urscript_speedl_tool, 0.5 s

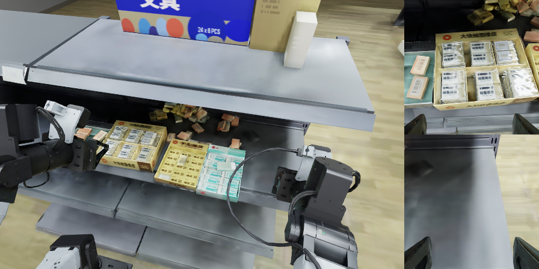R 234 463 307, 23 52 83, 96 0 -27, 70. L -272 409 359, 21 61 77, 96 0 -27, 69. Camera 557, 0 72 69, 100 0 0

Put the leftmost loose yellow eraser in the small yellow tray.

speedl(in_tool([0.000, 0.000, 0.000, 0.00, 0.00, 0.00]), a=5) # right
rq_move(73) # right
speedl(in_tool([-0.001, 0.004, 0.001, -0.02, 0.00, 0.01]), a=5) # left
rq_move(73) # left
